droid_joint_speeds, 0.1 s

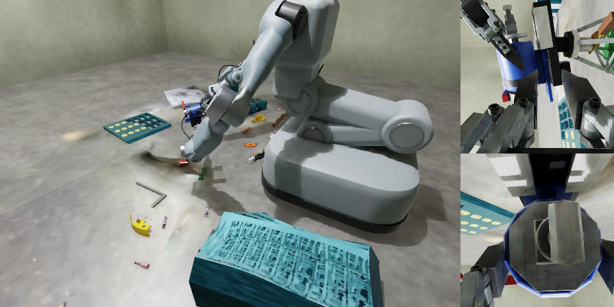R joints -8 53 -64 92 -110 14 -18, 536 36 227, 56 55 -62, -69 72 2, 64. L joints 50 -41 29 -67 64 -26 -48, 429 141 199, 52 -85 -10, -8 6 -99, 22. Camera -277 1069 770, 41 -73 -54, -87 -49 1

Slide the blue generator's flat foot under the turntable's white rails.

[0.00, -0.03, -0.01, 0.03, -0.01, -0.01, 0.00, 0.77, 0.00, 0.00, 0.00, 0.00, 0.00, 0.00, 0.00, 0.78]
